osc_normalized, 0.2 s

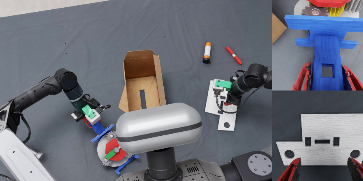R 322 -375 104, 7 15 -99, 89 -45 0, 59. L 337 169 99, -51 -26 -82, -47 88 2, 36. Camera -26 80 1287, 36 -8 -93, -22 -98 0

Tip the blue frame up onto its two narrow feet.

[0.000, 0.000, 0.000, 0.000, 0.000, 0.000, -0.21, -0.014, -0.006, 0.207, 0.063, -0.127, 0.003, 1.00]
